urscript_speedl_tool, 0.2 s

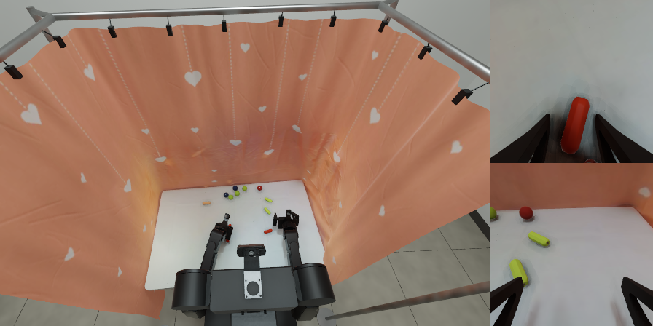R 226 1187 566, -6 38 92, 100 2 6, 99. L -112 1239 499, 22 79 57, 93 0 -36, 47. Camera 1252, 0 78 63, 100 1 0

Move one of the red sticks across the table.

speedl(in_tool([0.000, 0.000, 0.000, 0.00, 0.00, 0.00]), a=5) # right
rq_move(3) # right
speedl(in_tool([0.000, 0.001, -0.002, 0.00, 0.00, 0.00]), a=5) # left
rq_move(135) # left
